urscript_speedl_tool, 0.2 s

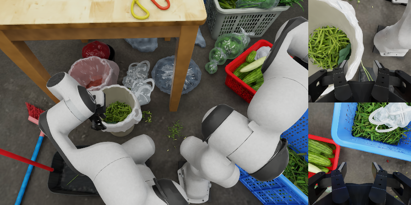R 566 682 482, 0 100 0, -60 0 -80, 49. L -240 816 344, 24 97 -5, 16 -9 -98, 50. Camera 1146, 0 88 48, 100 0 0

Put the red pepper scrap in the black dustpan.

speedl(in_tool([0.000, 0.000, 0.000, 0.00, 0.00, 0.00]), a=5) # right
rq_move(107) # right
speedl(in_tool([0.146, -0.032, 0.024, -0.08, -0.07, 0.02]), a=5) # left
rq_move(105) # left
